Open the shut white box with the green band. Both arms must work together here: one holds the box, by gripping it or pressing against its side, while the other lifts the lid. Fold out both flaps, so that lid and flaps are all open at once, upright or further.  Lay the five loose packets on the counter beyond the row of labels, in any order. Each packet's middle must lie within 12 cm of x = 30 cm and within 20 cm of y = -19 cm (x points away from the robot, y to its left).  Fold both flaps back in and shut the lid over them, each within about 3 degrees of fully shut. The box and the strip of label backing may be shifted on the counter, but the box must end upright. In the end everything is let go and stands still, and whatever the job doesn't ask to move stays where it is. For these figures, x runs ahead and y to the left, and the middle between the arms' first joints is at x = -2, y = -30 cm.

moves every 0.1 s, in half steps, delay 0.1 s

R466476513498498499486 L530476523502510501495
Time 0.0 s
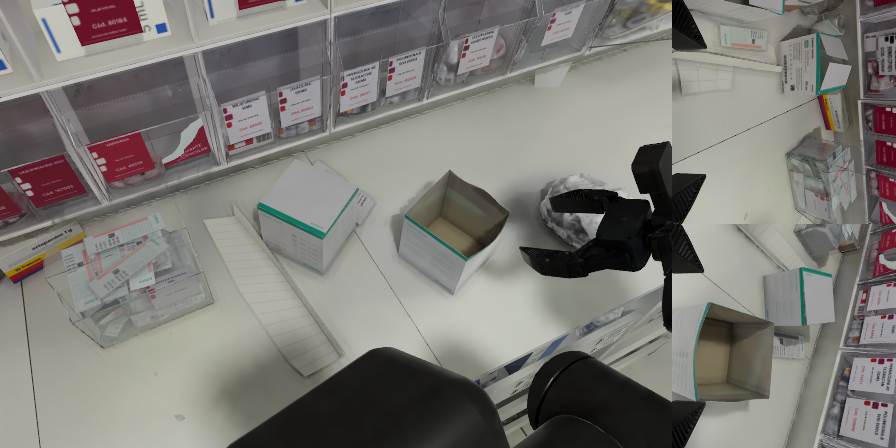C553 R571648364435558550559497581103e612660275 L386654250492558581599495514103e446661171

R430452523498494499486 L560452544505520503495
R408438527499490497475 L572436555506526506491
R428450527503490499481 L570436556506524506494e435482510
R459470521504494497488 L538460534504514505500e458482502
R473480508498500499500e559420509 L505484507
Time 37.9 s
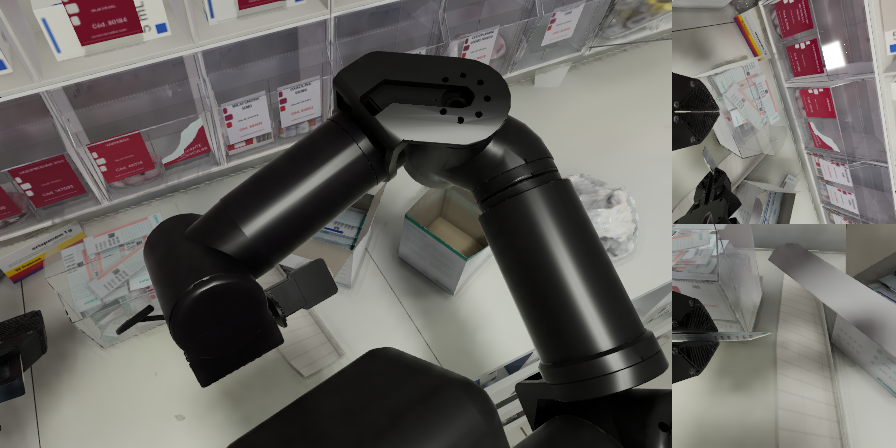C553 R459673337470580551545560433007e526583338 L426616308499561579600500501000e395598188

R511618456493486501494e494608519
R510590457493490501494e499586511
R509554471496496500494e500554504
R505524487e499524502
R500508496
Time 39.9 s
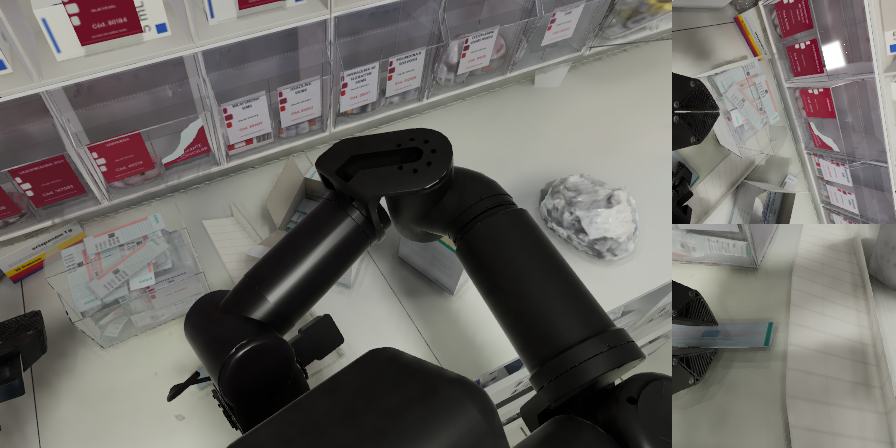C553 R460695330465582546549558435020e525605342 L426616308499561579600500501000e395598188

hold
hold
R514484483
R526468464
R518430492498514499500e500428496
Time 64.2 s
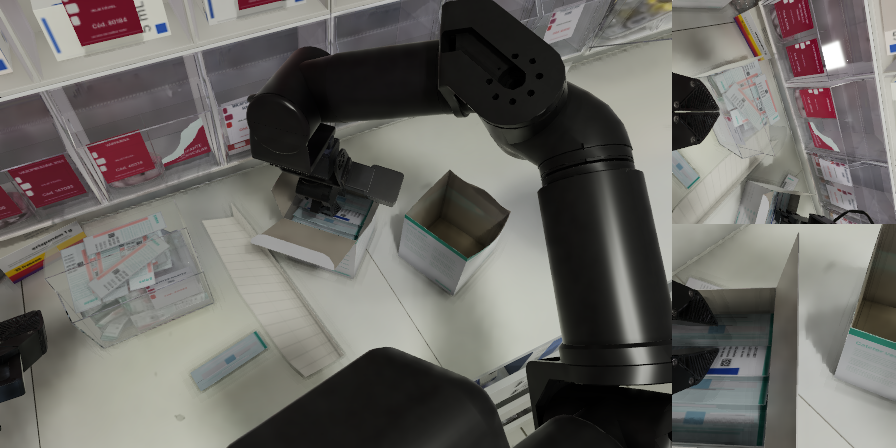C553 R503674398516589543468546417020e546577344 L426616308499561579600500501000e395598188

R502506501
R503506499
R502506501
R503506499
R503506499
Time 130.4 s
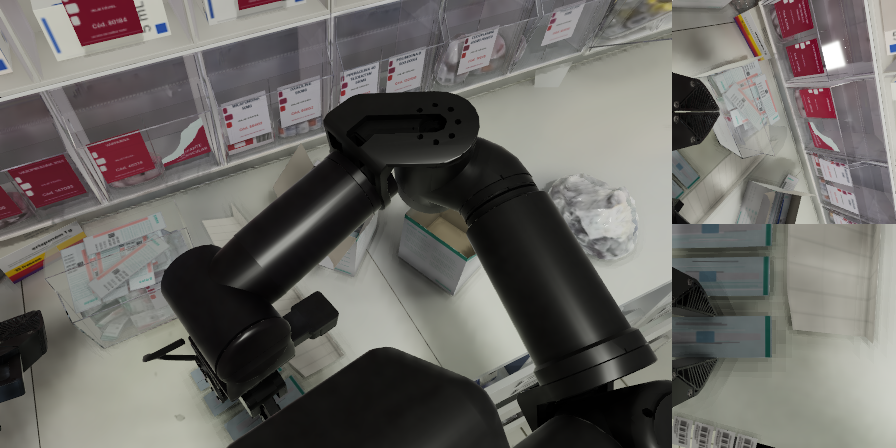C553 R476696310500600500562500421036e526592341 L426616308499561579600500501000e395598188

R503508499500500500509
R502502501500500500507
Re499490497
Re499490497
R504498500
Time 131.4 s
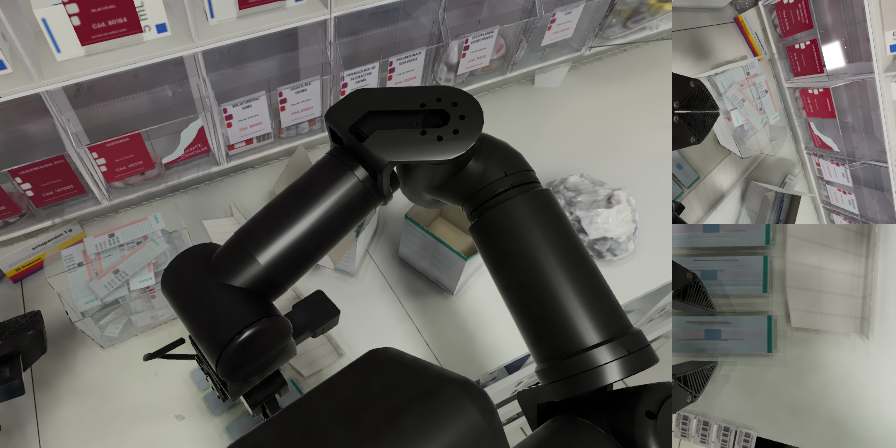C553 R478691310501600500558499419043e527586340 L426616308499561579600500501000e395598188

R498430549507536504490e526426489
R502430551508536502492e527420483
R504430559510536503489
R504432559508538502492
R504432559508538502490
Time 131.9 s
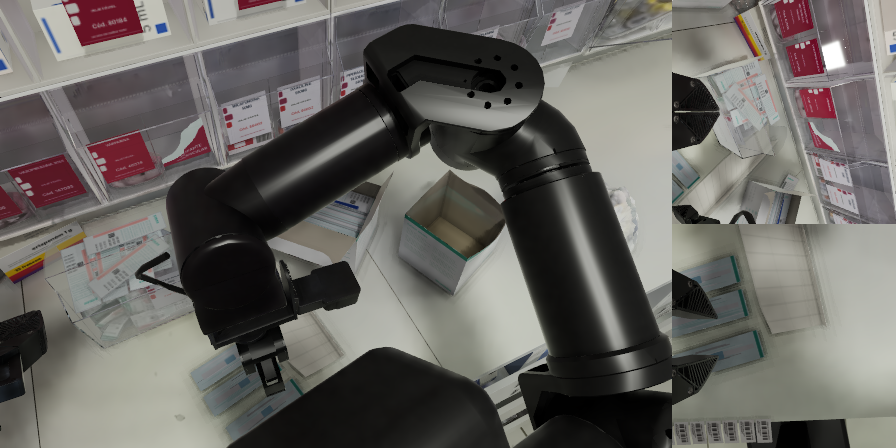C553 R479674320501600504530503405030e534571337 L426616308499561579600500501000e395598188

R505432562508538502493
R508430564508538502490
R509430567508538502492
R510430569510538503489
R511430572510538503492
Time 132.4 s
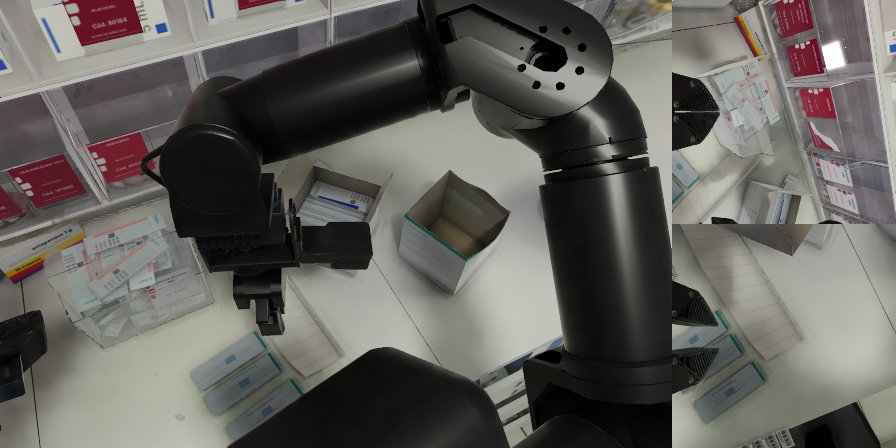C553 R482657334502600508498508400017e539560332 L426616308499561579600500501000e395598188

R513430573508538502491
R513430576508538502494
R513430576508538502490
R514430578508538502493
R508458552506522501500
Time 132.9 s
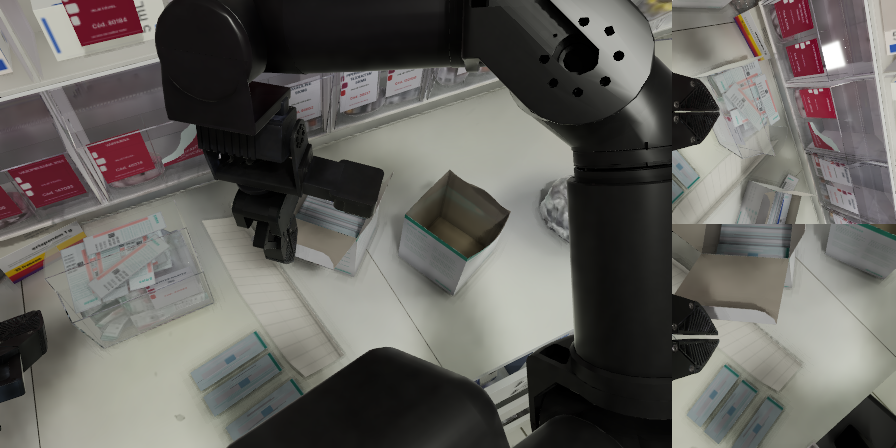C553 R486641351505599511466513407000e541552326 L426616308499561579600500501000e395598188

R502484522504508500500
hold
hold
R498498504
R498498504
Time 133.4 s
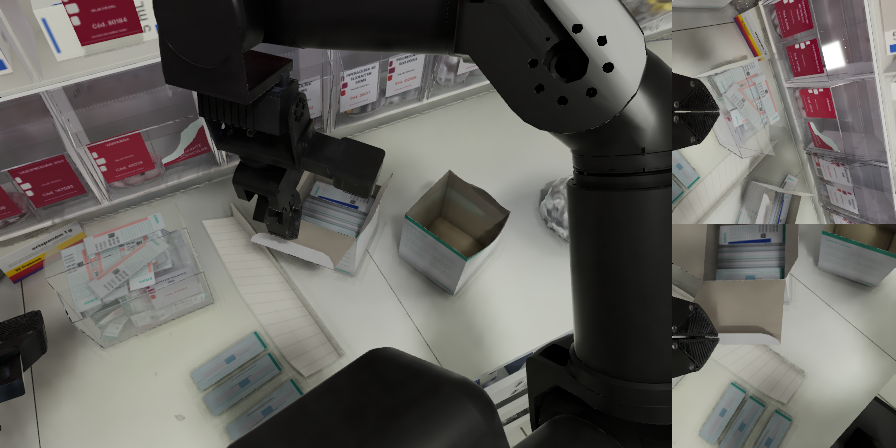C553 R486639354506599513463514408000e540551325 L426616308499561579600500501000e395598188

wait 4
R498502504e501502503
R499510518501502503500e501506507
R503522536e502512513
R510534553501504503500e501518519
R511542568500506504500e500524525
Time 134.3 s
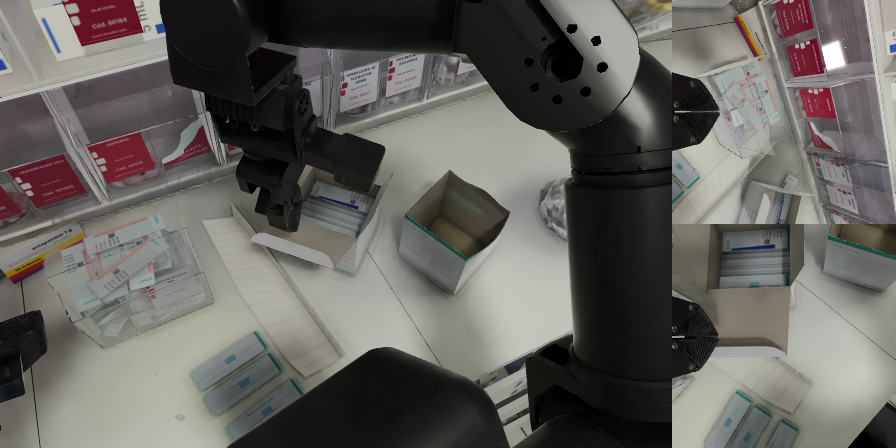C553 R486642360504599514461514409000e540553327 L426616308499561579600500501000e395598188

R519548579500506504500e501530528
R523550583e500534530
R529554584e499536531
R532554583e500538530
R539554578e503536529
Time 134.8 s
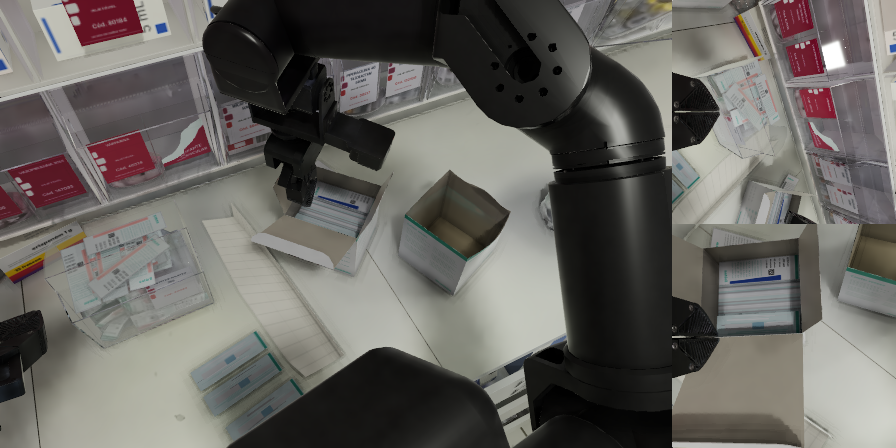C553 R492654382502599515459514410000e540561333 L426616308499561579600500501000e395598188

R544550574499500497500e506534526
R547546564497498496500e505532523
R545540552497496496500e506530522
R542532541498496495500e507526517
R530524528e502520513
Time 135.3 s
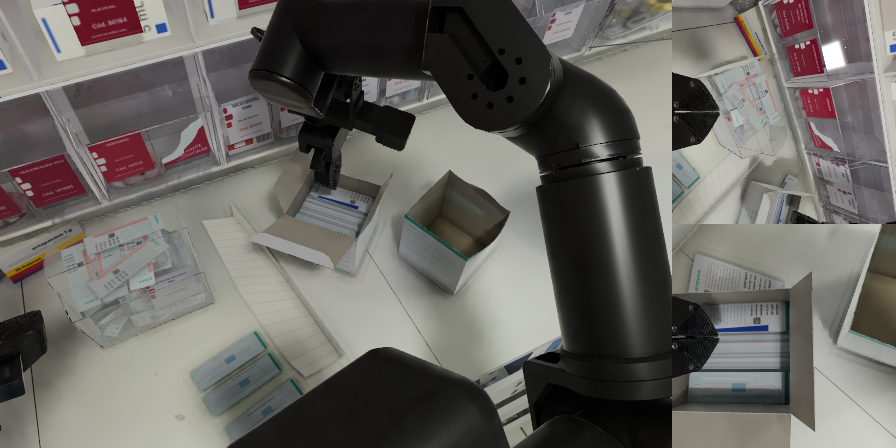C553 R502663398504599514462514409000e541568338 L426616308499561579600500501000e395598188

R516518516497500496500e498514508
R510508508e498508504
R503504499
hold
hold
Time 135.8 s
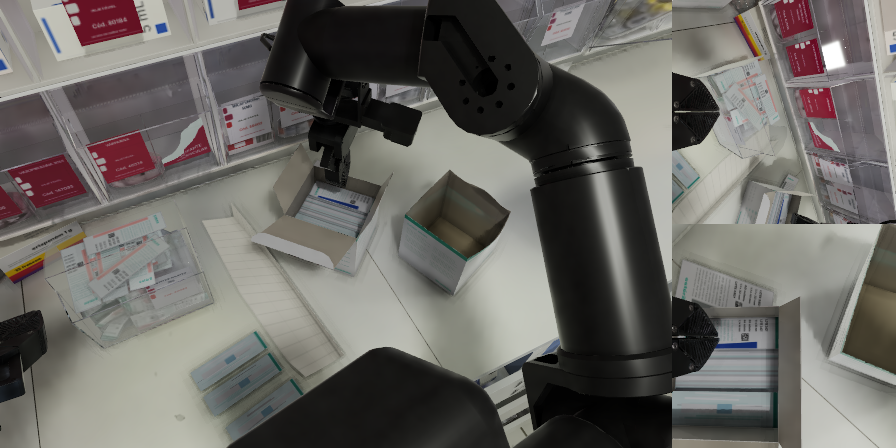C553 R504665400506599513462514409000e541570340 L426616308499561579600500501000e395598188

hold
R504510502505500498500
R504518505509500496500
R504516500506500497500
R504516500505500498500
R504516502505500498500
R504516502506500497500
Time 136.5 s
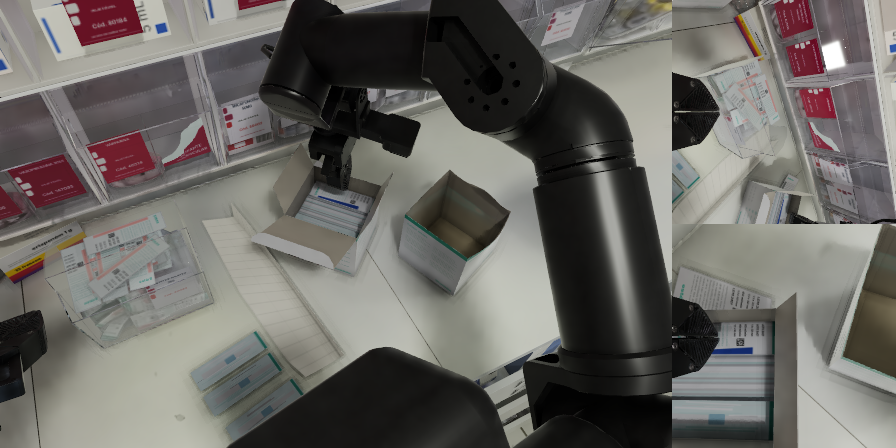C553 R506669401508598520462522410000e542571340 L426616308499561579600500501000e395598188

R502512501
R500512500
R500512500
R502514501
R502512501
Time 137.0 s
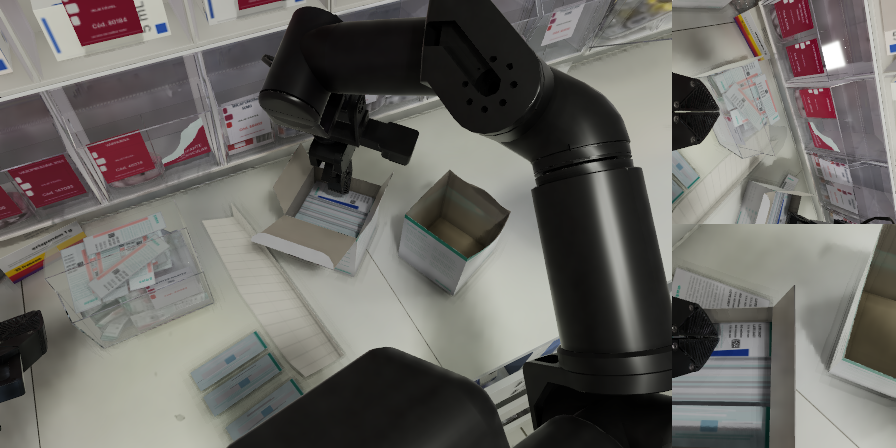C553 R506671402509597522463524410000e542572341 L426616308499561579600500501000e395598188

R502512501
R502508501e510510508
R502508501e510510508
R498508499
R500506500
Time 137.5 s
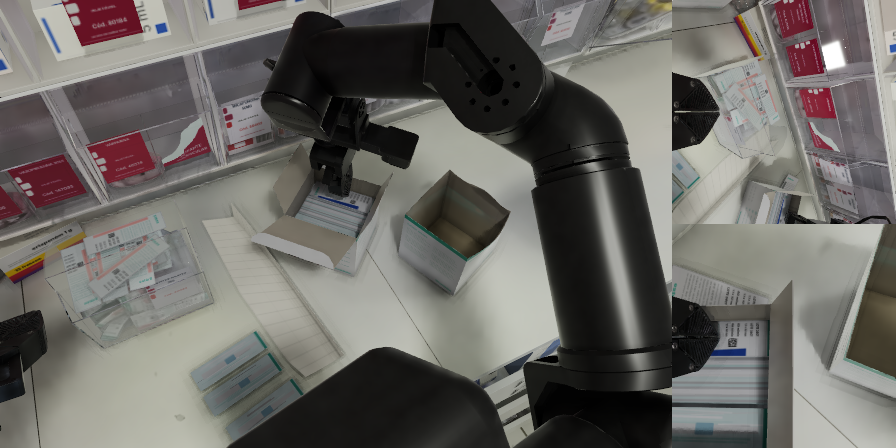C553 R506673402509597522463524410000e543574342 L426616308499561579600500501000e395598188

R502506501
R502506501
R500508500
R500508500
R500506500
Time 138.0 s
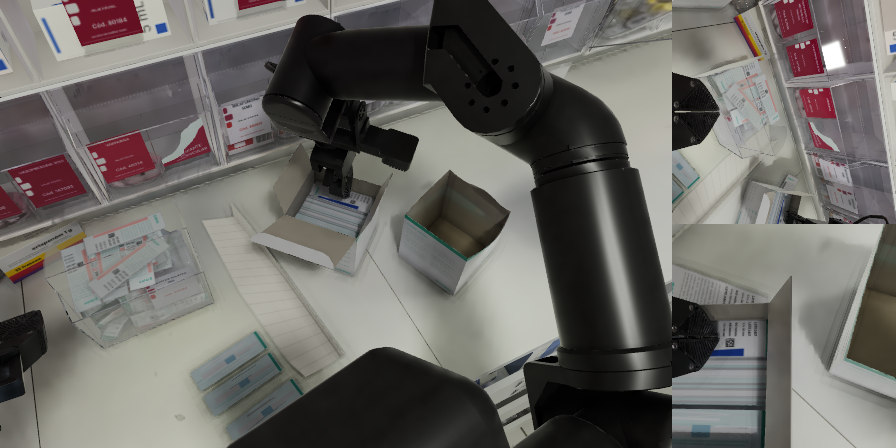C553 R506674402509597522463524410000e543574343 L426616308499561579600500501000e395598188

R500506500
R500506500
R500506500
R500506500
R500506500
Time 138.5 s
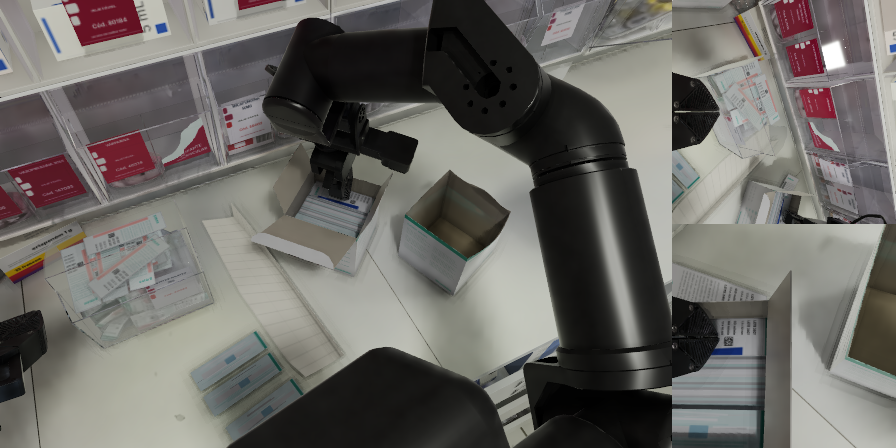C553 R506675402509597522463524410000e543575343 L426616308499561579600500501000e395598188

R500508500
R500506500
hold
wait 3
R499502497
R497504494
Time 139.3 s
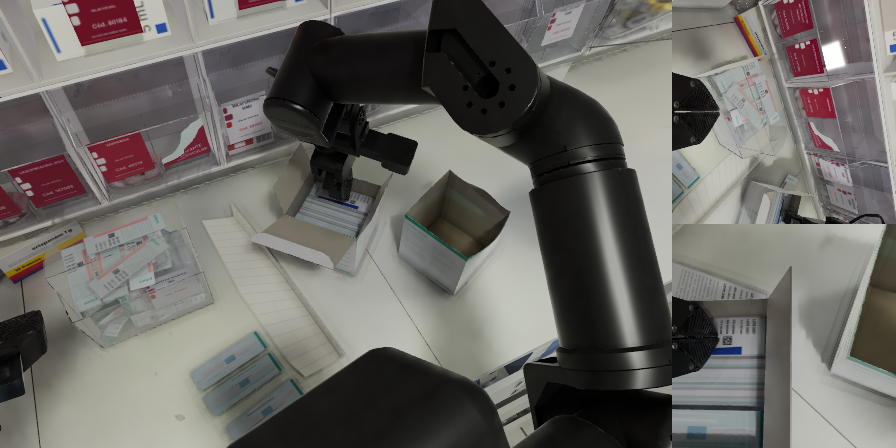C553 R506676402509597522462524410000e543575343 L426616308499561579600500501000e395598188

R492502485
R489502478
R489502478
R491502479
R492502477
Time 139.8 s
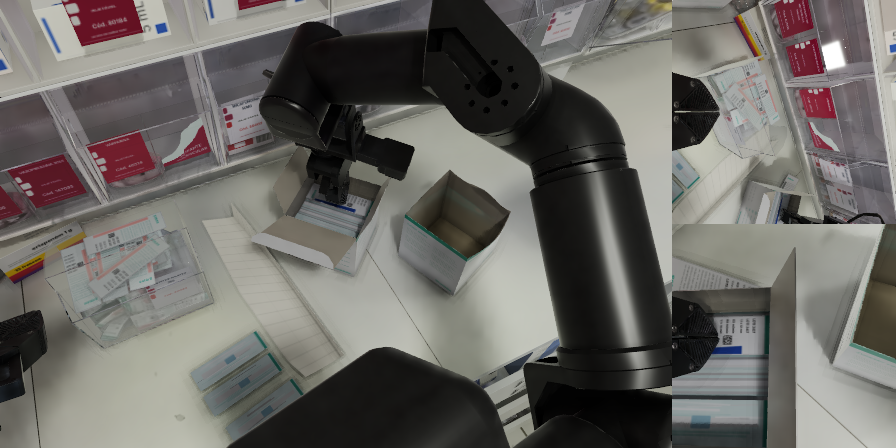C553 R504676400509597523462525411000e543575343 L426616308499561579600500501000e395598188

R490502476
R493502483
R493502483
R493502483
R492502482
